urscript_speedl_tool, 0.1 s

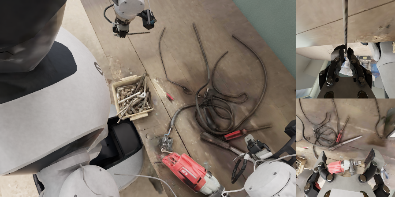R 334 555 30, 44 82 36, 65 -1 -76, 120. L -115 662 517, -26 95 15, 12 19 -98, 6. Camera 775, 0 94 33, 100 0 0

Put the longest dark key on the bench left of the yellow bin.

speedl(in_tool([0.000, 0.000, 0.000, 0.00, 0.00, 0.00]), a=5) # right
rq_move(0) # right
speedl(in_tool([-0.005, -0.058, 0.005, 0.03, -0.02, -0.05]), a=5) # left
rq_move(255) # left
